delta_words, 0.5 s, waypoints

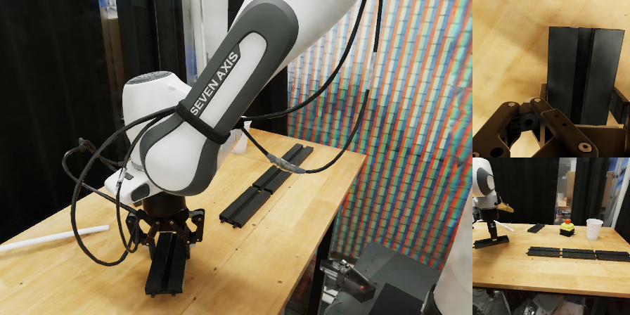R -128 463 465, 1 100 -2, 100 -1 3, 64. Camera 508, 0 47 88, 100 0 0

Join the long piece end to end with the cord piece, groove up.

R right 53 down 10 away 54 tipaway 1 cw 34 close 20
